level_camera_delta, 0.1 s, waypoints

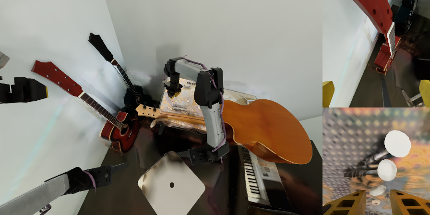R 143 549 384, 15 96 -23, 82 0 57, 26. L -395 258 159, -10 89 45, 98 2 17, 94. Camera 567, 8 88 46, 100 -9 0

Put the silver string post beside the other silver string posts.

R551468487500500500500 L500500500500500500501
